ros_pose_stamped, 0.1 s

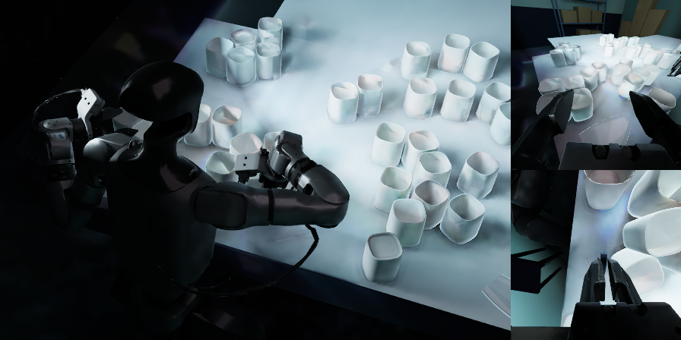R 216 -75 113, -10 24 -96, 88 48 3, 9. L 158 281 190, 89 -37 -26, -37 -93 4, 80. Camera -559 -606 1220, 55 40 -74, 58 -81 0
right_pose: {position: {x: 0.2163, y: -0.0755, z: 0.1127}, orientation: {x: -0.505, y: -0.853, z: -0.081, w: 0.105}}
right_gripper: {position: 0.0090}
left_pose: {position: {x: 0.1584, y: 0.2806, z: 0.1901}, orientation: {x: 0.782, y: -0.136, z: 0.594, w: 0.131}}
left_gripper: {position: 0.0798}

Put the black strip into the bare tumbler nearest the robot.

right_pose: {position: {x: 0.2102, y: -0.0602, z: 0.1219}, orientation: {x: -0.510, y: -0.844, z: -0.101, w: 0.134}}
right_gripper: {position: 0.0000}
